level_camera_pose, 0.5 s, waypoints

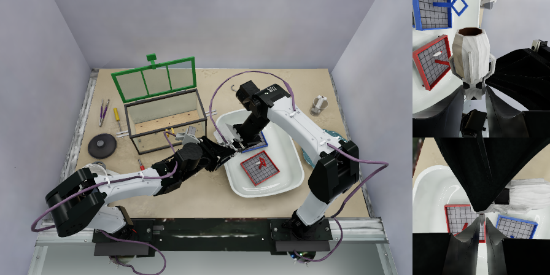R 113 802 385, -45 85 -27, -47 3 88, 7. L 77 802 372, 70 33 64, 29 -94 17, 28. Camera 976, 0 88 47, 100 0 0
R528700346455585473453503588007 L519701343570533564529406517028

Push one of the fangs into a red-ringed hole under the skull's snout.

R525699344452583472453503588000 L519701343570533563529406517000
